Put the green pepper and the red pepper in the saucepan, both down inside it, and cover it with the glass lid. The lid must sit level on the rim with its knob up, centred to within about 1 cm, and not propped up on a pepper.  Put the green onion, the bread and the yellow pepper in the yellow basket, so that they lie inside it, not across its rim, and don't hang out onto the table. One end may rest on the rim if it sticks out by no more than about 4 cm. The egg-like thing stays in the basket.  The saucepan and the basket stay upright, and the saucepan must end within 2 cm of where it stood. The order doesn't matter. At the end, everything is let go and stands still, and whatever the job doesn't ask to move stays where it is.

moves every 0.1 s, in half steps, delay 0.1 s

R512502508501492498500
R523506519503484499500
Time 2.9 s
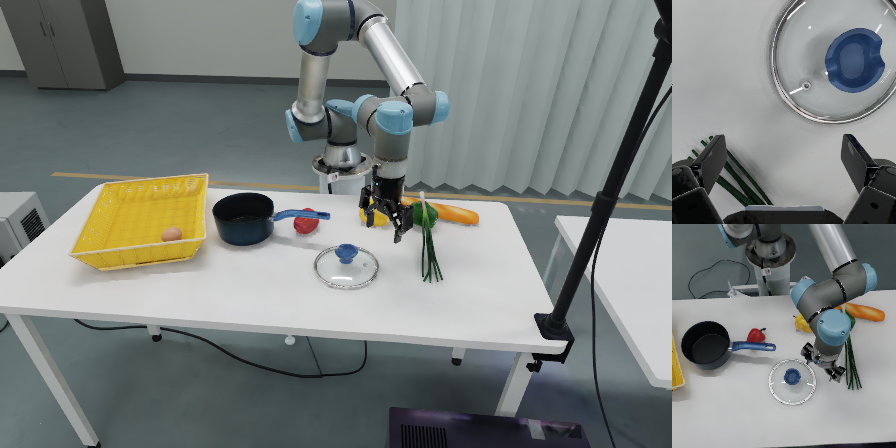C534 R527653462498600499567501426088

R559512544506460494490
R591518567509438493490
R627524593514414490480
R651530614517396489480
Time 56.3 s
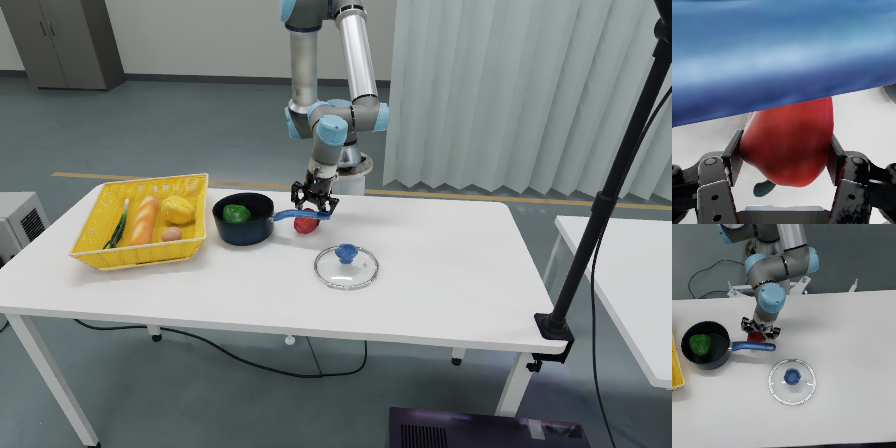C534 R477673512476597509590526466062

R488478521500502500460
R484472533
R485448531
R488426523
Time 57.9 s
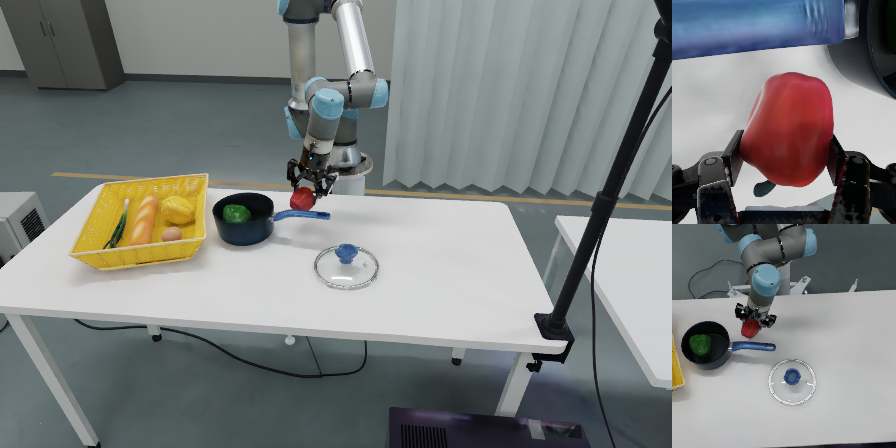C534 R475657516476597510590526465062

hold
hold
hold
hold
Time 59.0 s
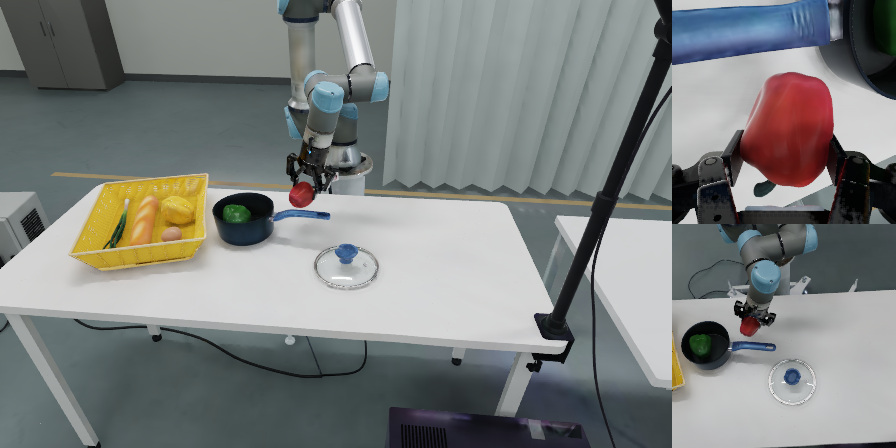C534 R474651516476596511587527459062

R447464482507602509490
R438480478509620510490
R432488476512632508490
R430494476514640509490
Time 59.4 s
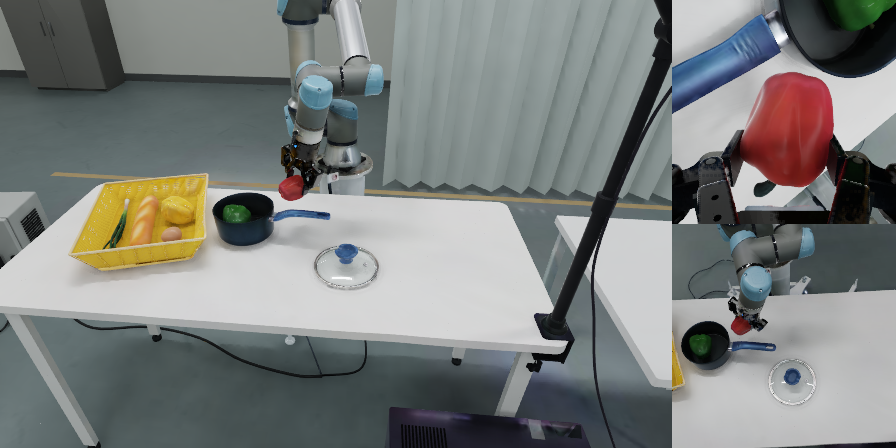C534 R468646513480595523562531428062

R428496475515642505490
R429496473515644505490
R427496473516644501490
R428496471517644500490
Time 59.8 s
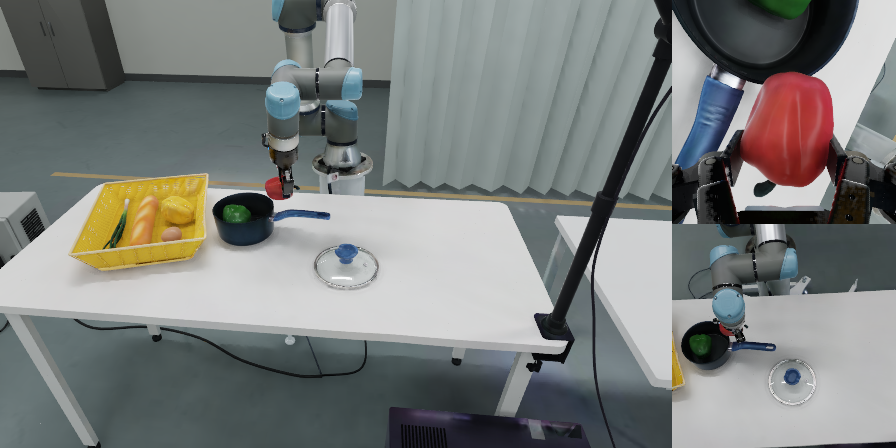C534 R459646510496593536510536407062

R428496471516644497490
R428496469517644495490
R432498470515636493490
R436498471513628492490
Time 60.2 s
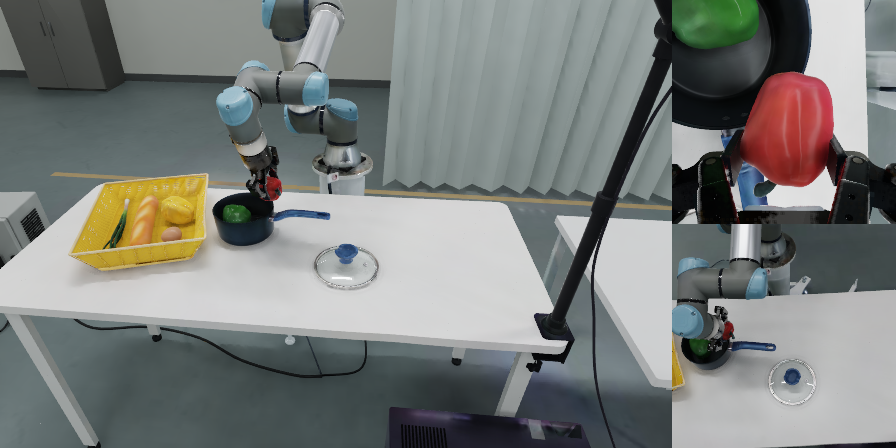C534 R451645507520591537457542420062

R445508475511608491490
R454516480509592493490
R465542484506566494490
R476564490504546495490
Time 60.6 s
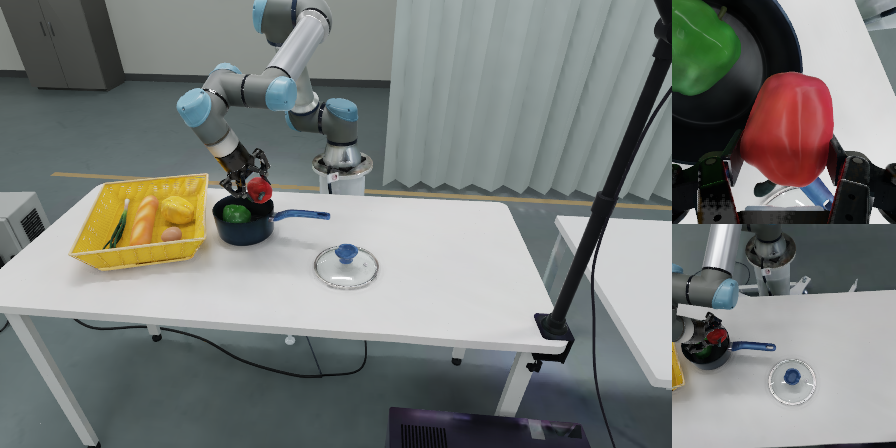C534 R445646504537589528429546447062

R486582493501528496490
R492594499501516498490
R496594501501508498490
R497590501
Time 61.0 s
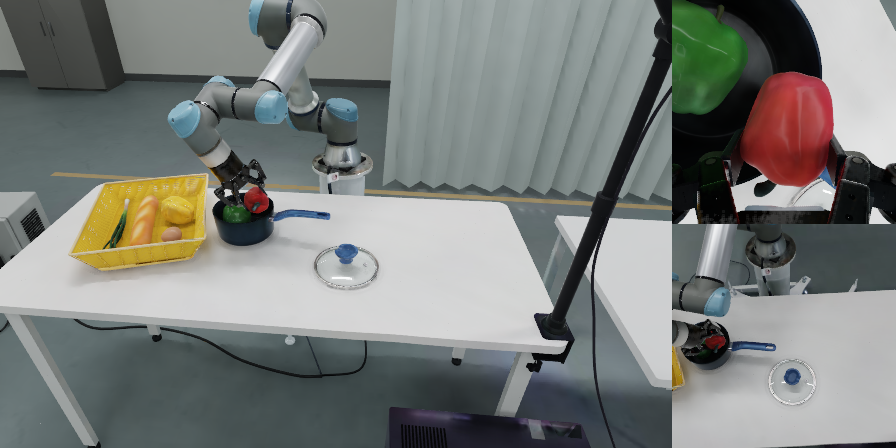C534 R443655503541588524424547456062

R499572502
R501558503
R501538503500500500514
R501524503500500500510
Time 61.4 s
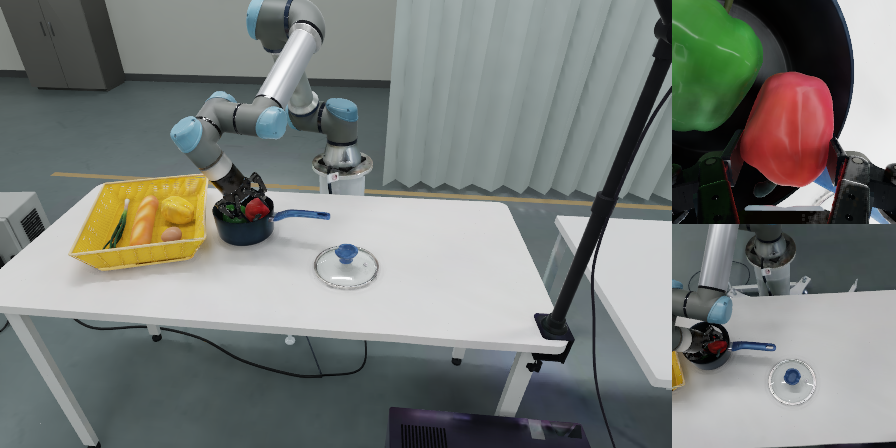C534 R443662503541588524424547456062

R501514503500500500510
R499510502502500501510
R499508502502500501510
R499506502
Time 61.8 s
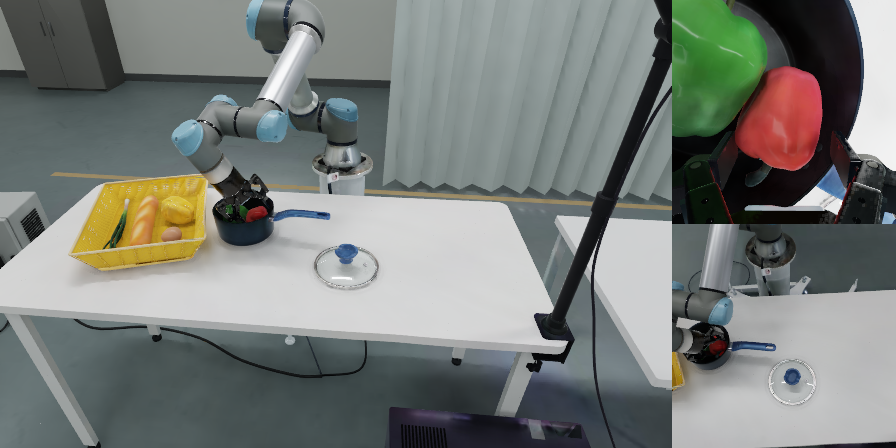C534 R443664503541588523423547456072

R501504503
hold
hold
hold
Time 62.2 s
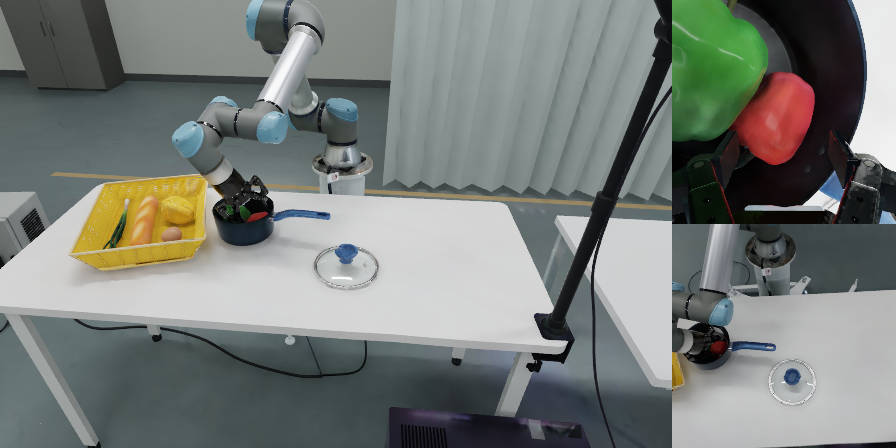C534 R443665503541588524423547457072

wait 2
R493486495
R488474492
R476444485
R463416479
R471410479
R486410480497500501500
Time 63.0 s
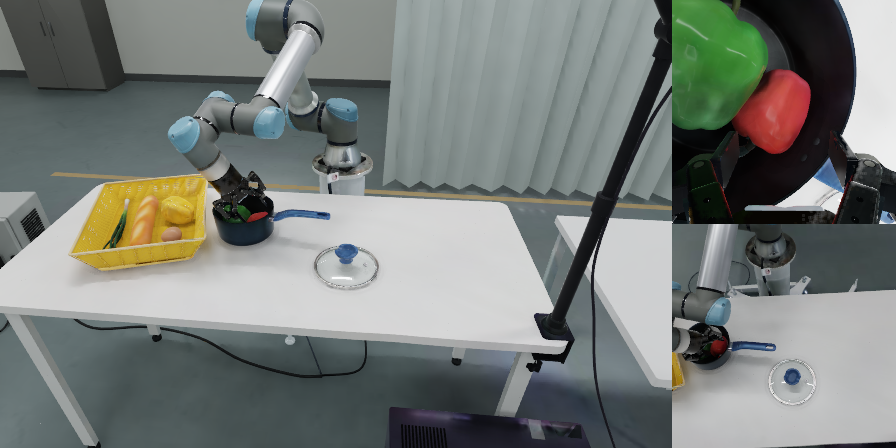C534 R440658502541588524424548457072

R523436470494502506500
R559458459492504512500
R606480437486504521500
R643496423484506528500
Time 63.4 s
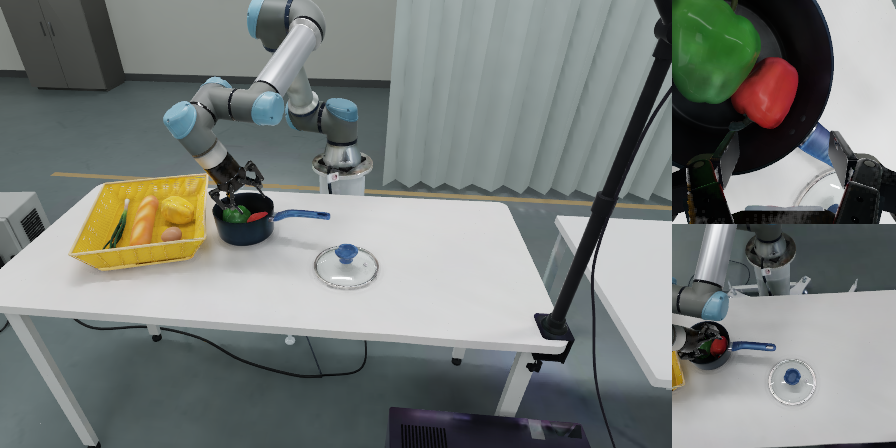C534 R444651498538590522422544456072

R671504409483508532505
R688508402479508535505
R697510397479508537507
R701512396479508537507
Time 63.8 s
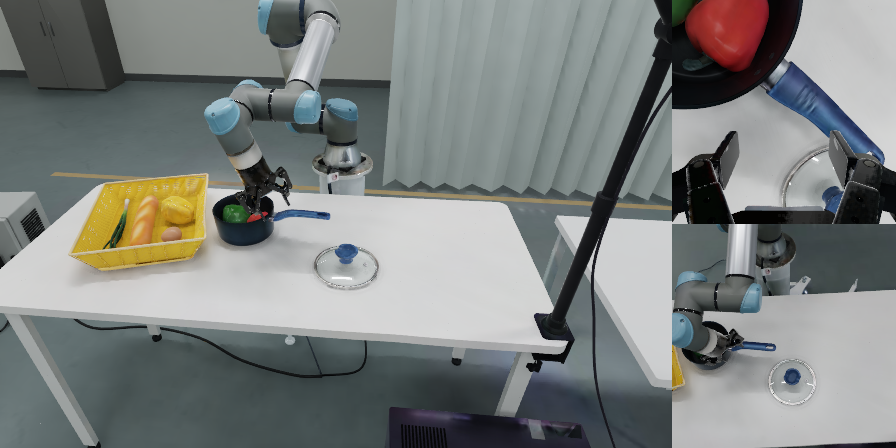C534 R464652487526595515415530456074

R701512396479508537507
R699512397479508537500
R681512406482508534500
R663512415483508530500
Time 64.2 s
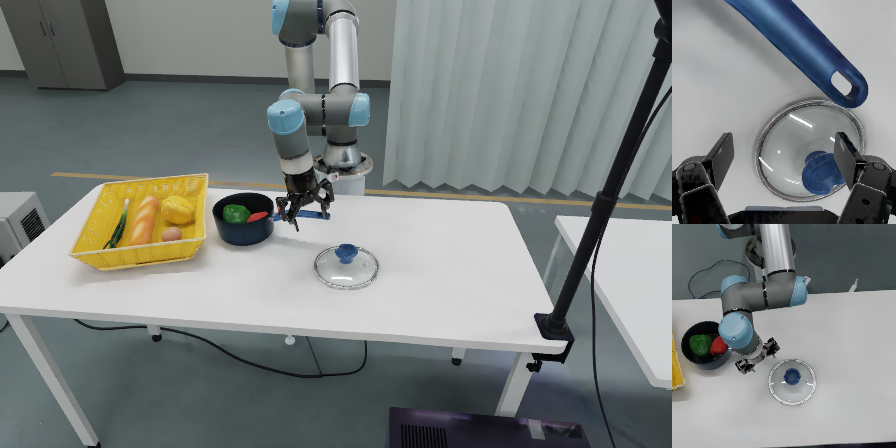C534 R488654474511599506411512457080

R626526436488506523500
R594532450490504518500
R558534467494502511500
R534532480495502507500
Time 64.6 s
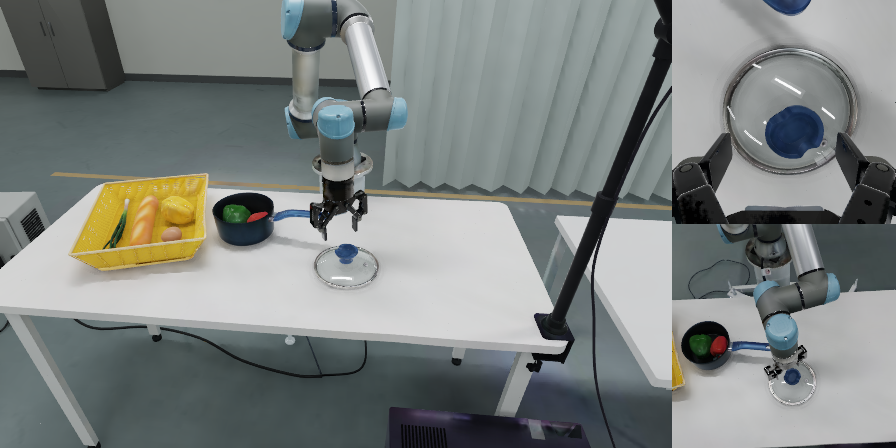C534 R502657467501600501409502459081

R517524489
R508514494
R503510497
R503506499
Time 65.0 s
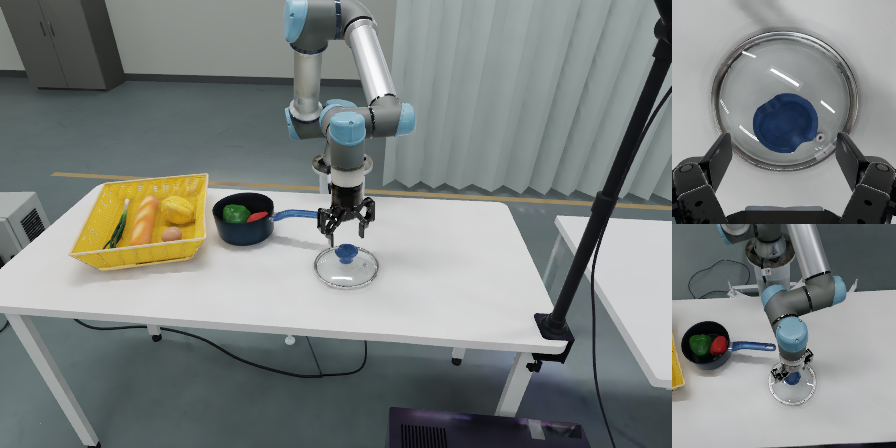C534 R505660465500600500409500459081

hold
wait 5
R500510500
R500520500
R500538500
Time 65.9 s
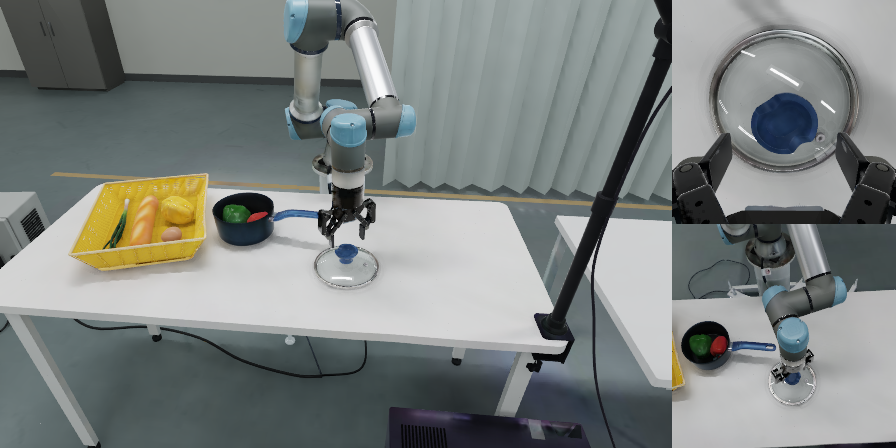C534 R505661465500600500409500459081

R500552500
R500556500
R500558500
R499548502
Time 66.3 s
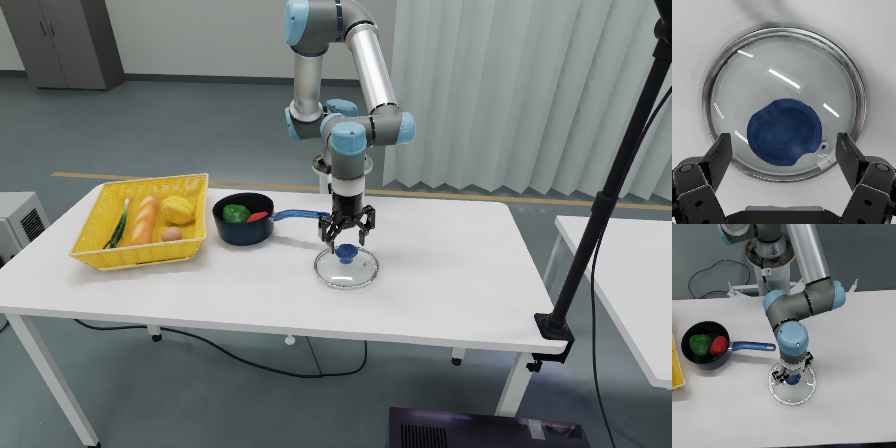C534 R505667465500600500409500459081

R499538502
R499524502500500500460
R500512500500500500460
R498504499500500500460
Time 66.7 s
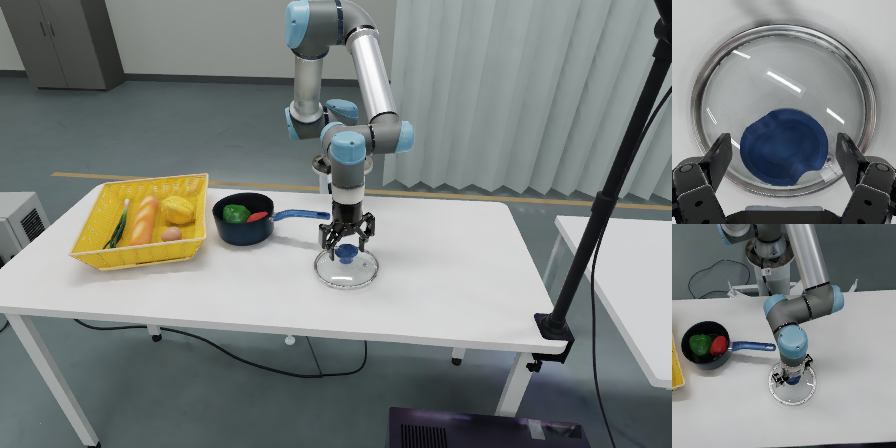C534 R505671465500600500409500459081

hold
R498498499500500500460
R498498499500500500460
R500480500500500500460
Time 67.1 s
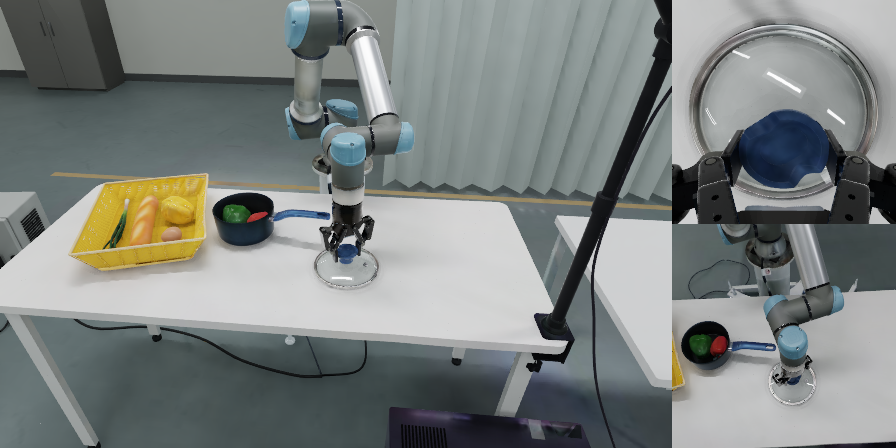C534 R505671465500600500409500459062

R500462500500500500460
R500438500
R499416497
R499420496
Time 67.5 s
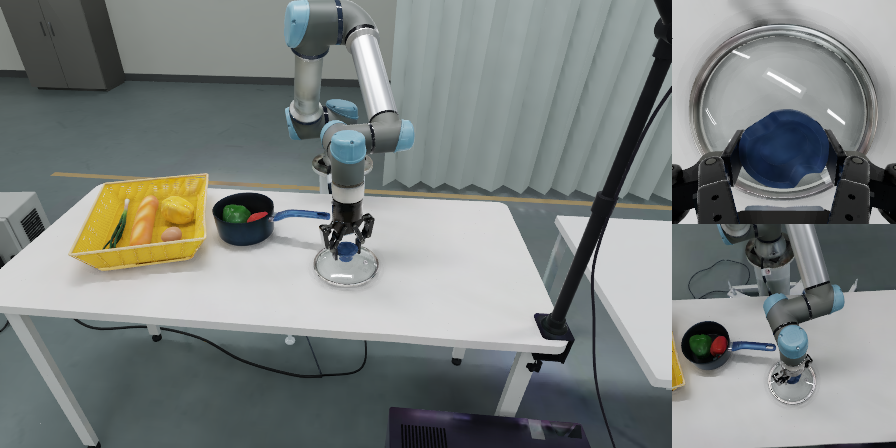C534 R505668466500600501409500459062

R499432496
R501450498
R501466498
R501478498
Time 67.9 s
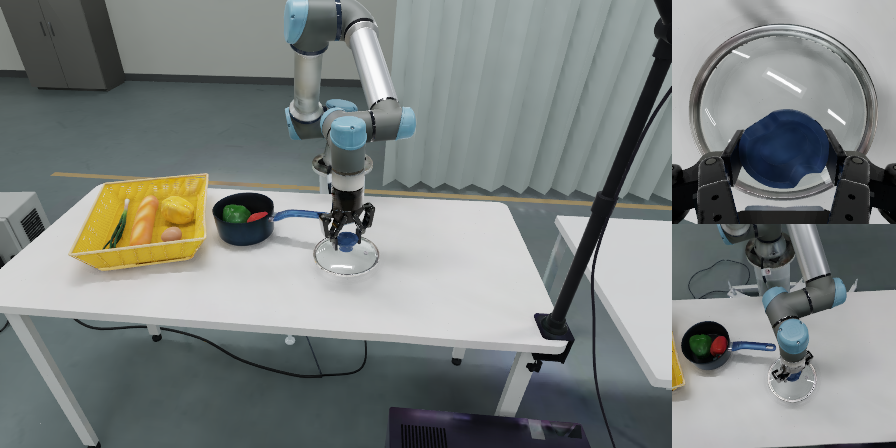C534 R505661466500600501409500459062

R501484498
R501488496
R501490496
R501492498
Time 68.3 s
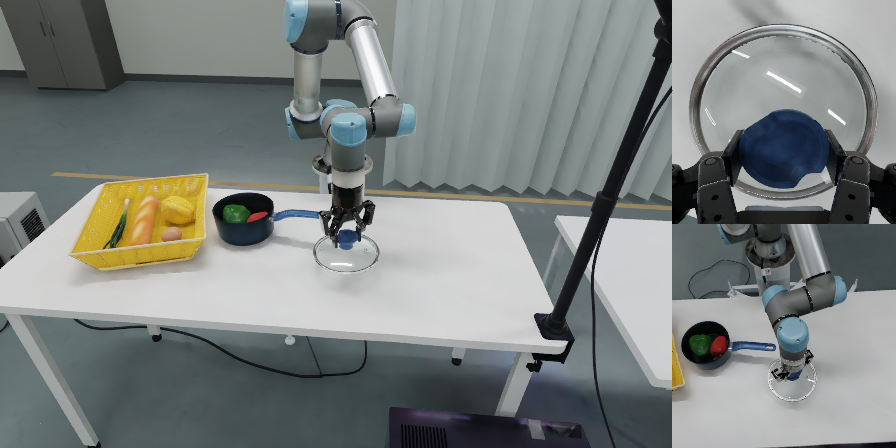C534 R505659466500600500409500459062

R501496498
hold
hold
hold
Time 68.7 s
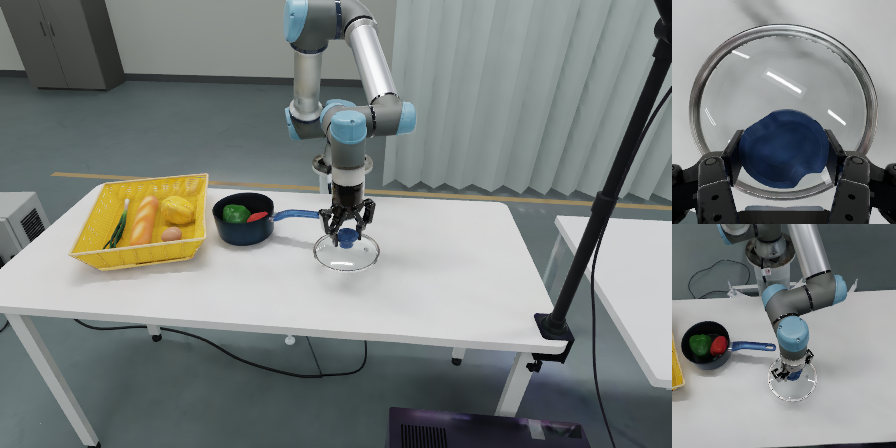C534 R505659465500600500409500459062

hold
R499486502
R499470502
R499424502
R500382500
R485362507
R471356517
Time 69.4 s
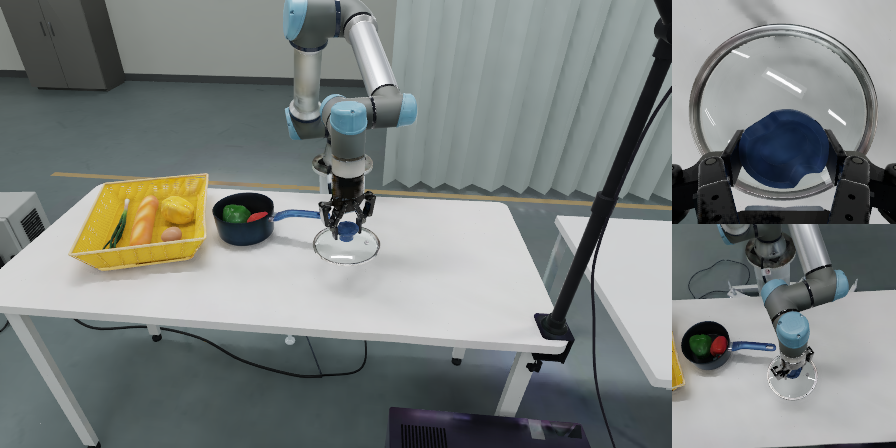C534 R505649465500600500409500459062

R427388540
R387422563
R347458587
R318484604
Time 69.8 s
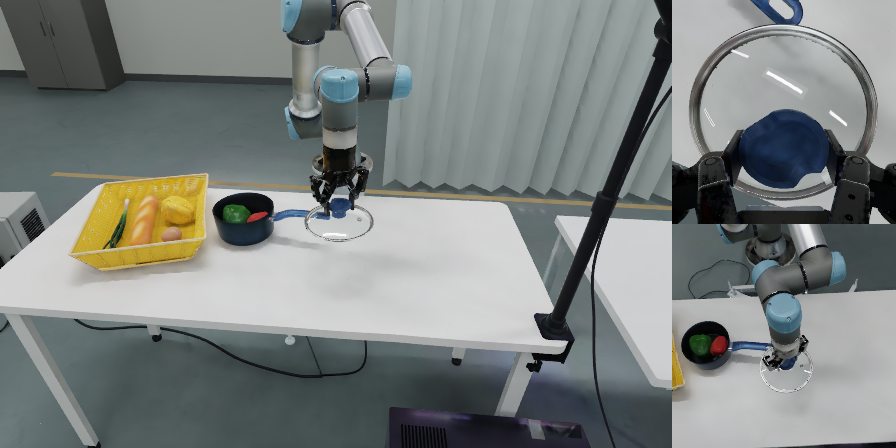C534 R496636470500600500409500459062

R299502617
R289510622
R285514627
R282516628
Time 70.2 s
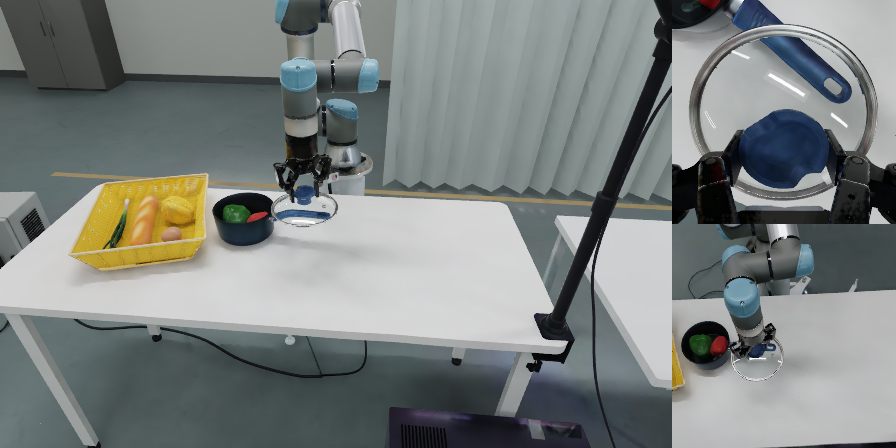C534 R472636484500600500409500459062

R287516627
R290516624
R317528608
R343540594
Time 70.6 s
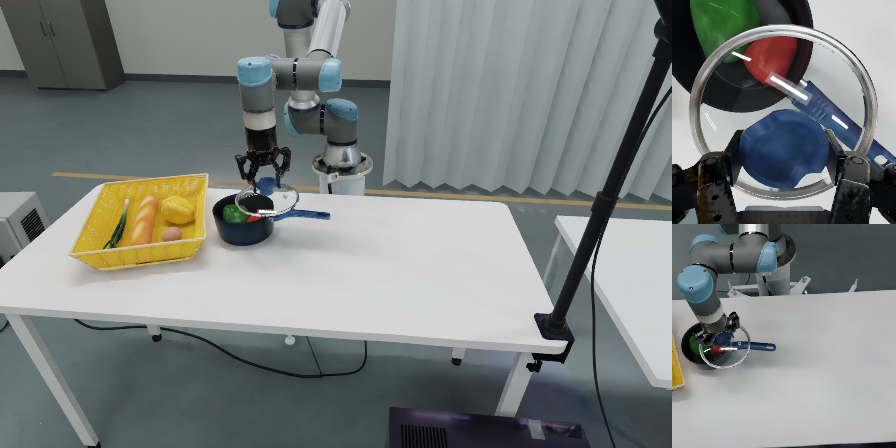C534 R446638498500600500409500459062

R387556569
R424568548
R456564529
R477558517
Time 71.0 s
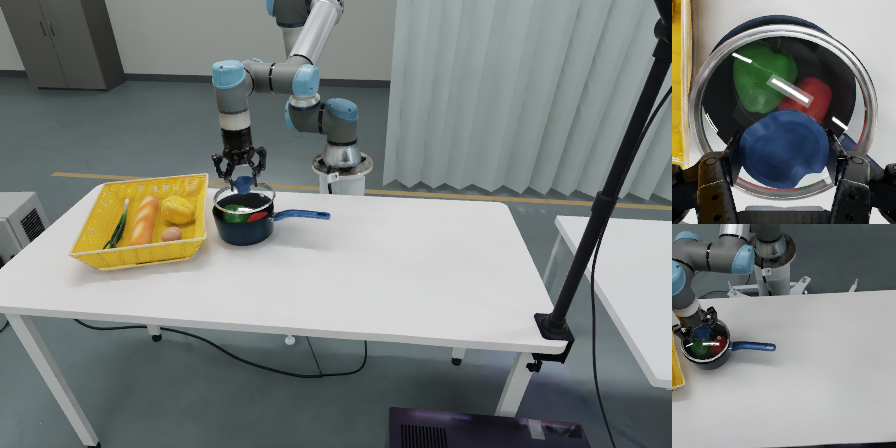C534 R433644506499600499409499459062

R489540509
R495528507
R499518504
R499512504
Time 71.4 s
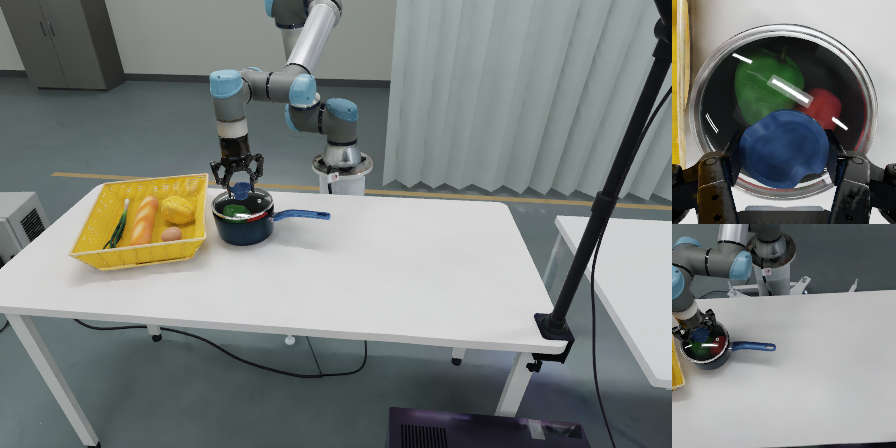C534 R432648506499600499409499459062

R499508504
R499506504
R499506504
R499504502
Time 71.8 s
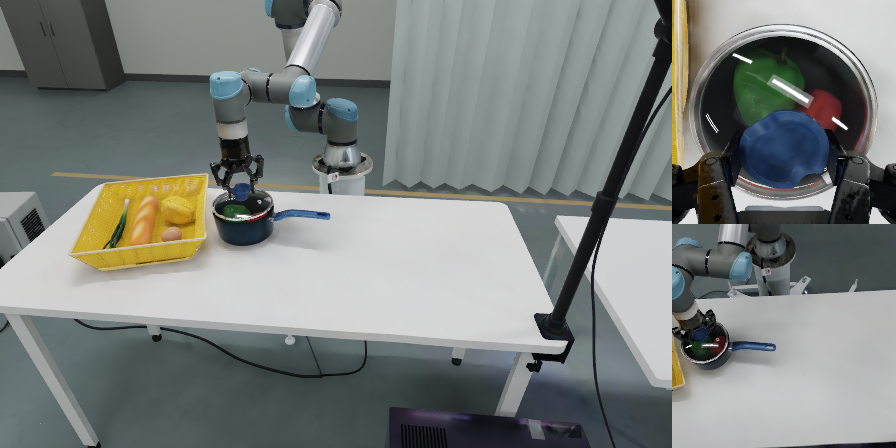C534 R432648507500600500409499459062

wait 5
R500502500
R500504500
R502506501
R501508503
R501506503500500500521
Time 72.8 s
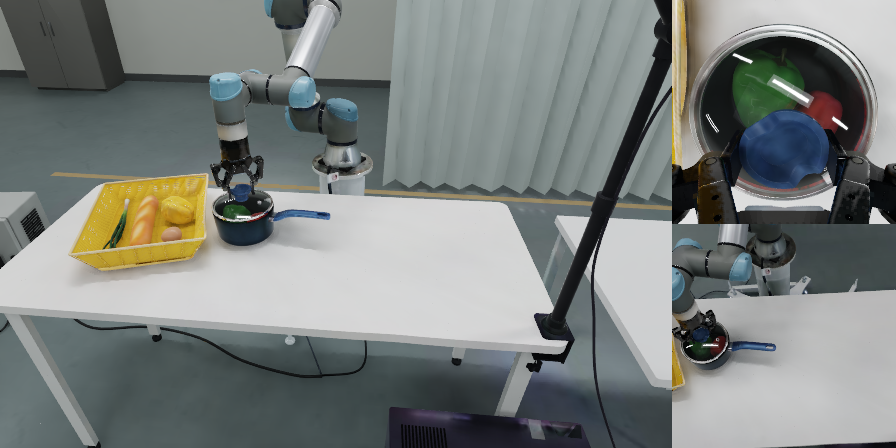C534 R432649507500600500409500459062

R501504503500500500521
R500502500500500500521
R500500500500500500521
R500486500500500500521
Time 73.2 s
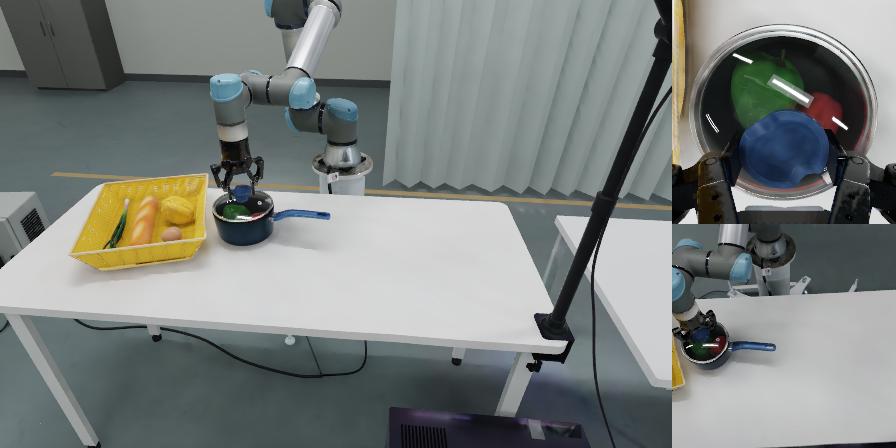C534 R432650507500600500409500459077

R500472500500500500506
R500432500
R501394498
R501370498
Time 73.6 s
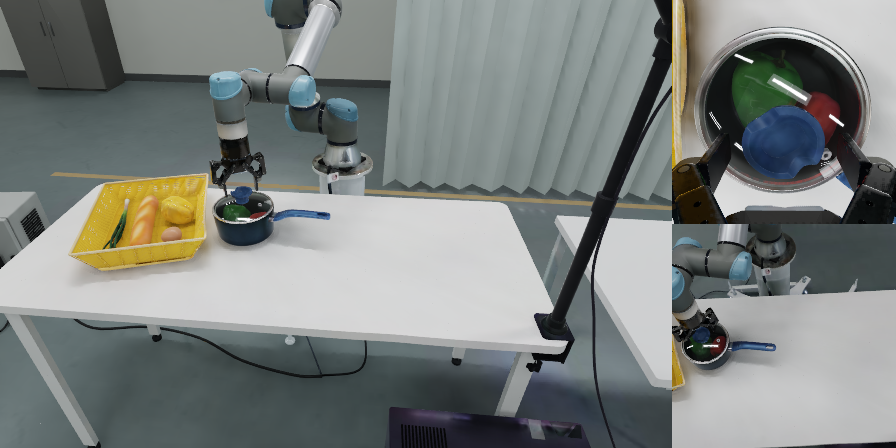C534 R432646507500600500409500459083

R501356498
R500370500500500500505
R500388500500500500505
R500416500500500500505
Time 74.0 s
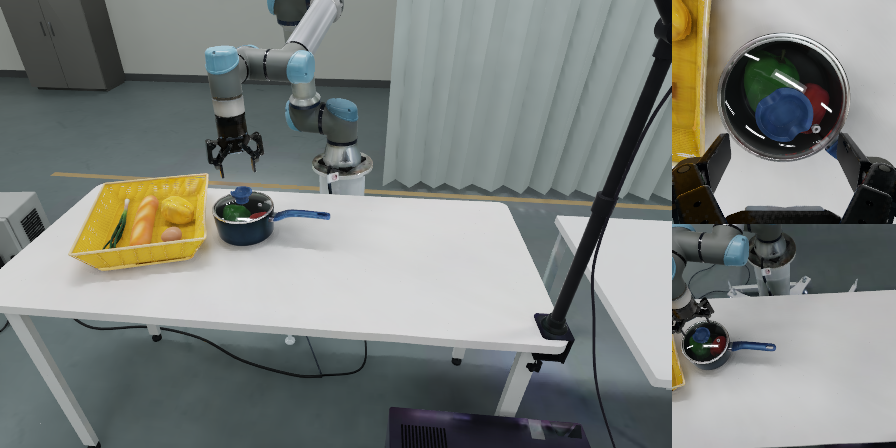C534 R432630507500600500409500459083

R500438500500500500505
R500458500
R500472500
R501482498
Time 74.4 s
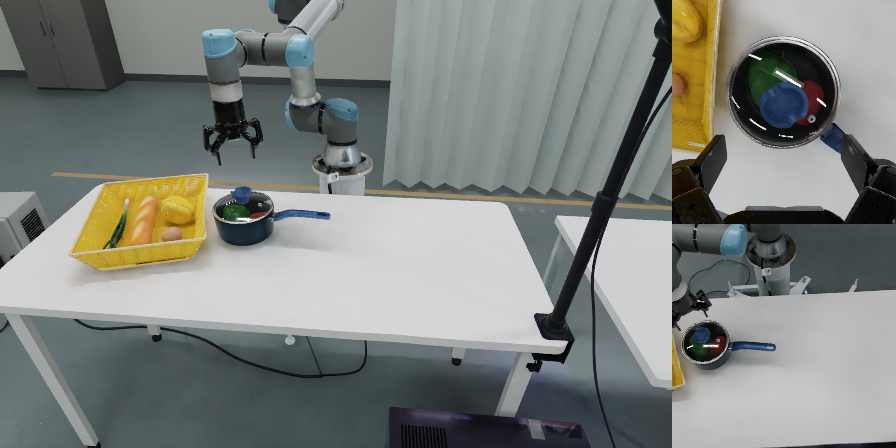C534 R432624507500600501409500459088

R501488498
R501492498
R500494500
R500496500
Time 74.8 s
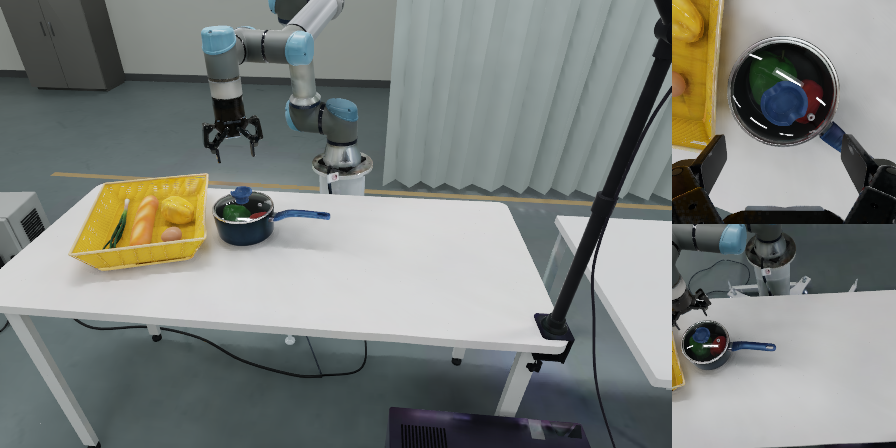C534 R432623507500600501409500459088

hold
hold
hold
hold
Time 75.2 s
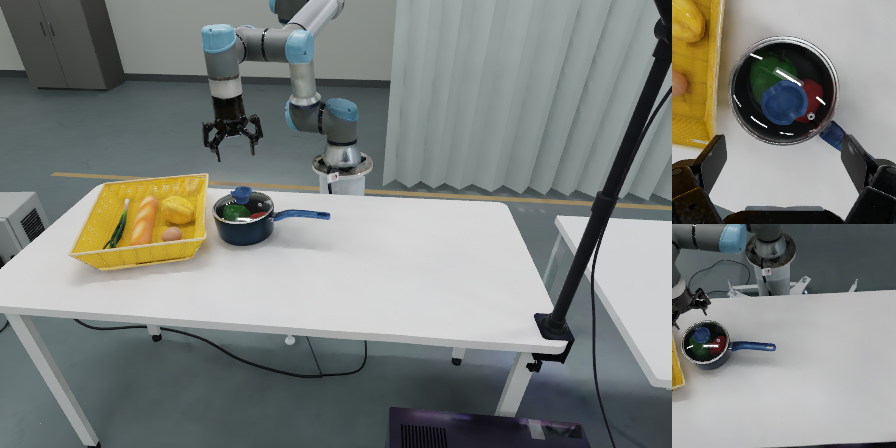C534 R432622507500600500409500459088

hold
hold
hold
hold
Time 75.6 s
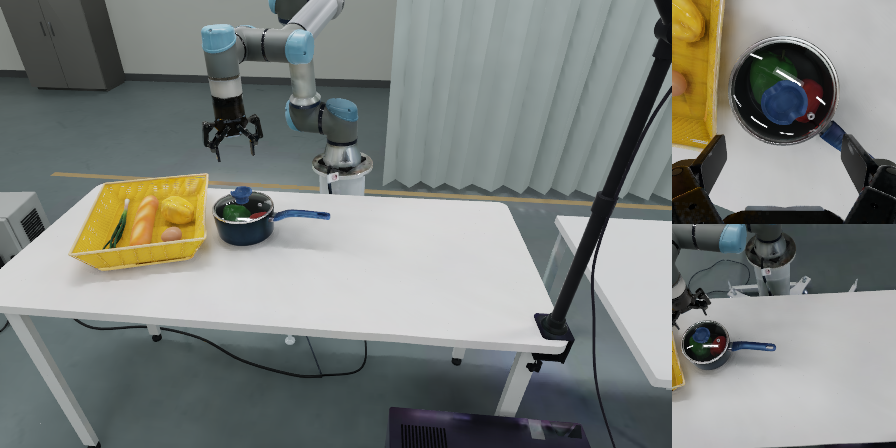C534 R432622507500600500409500459088

hold
hold
hold
hold
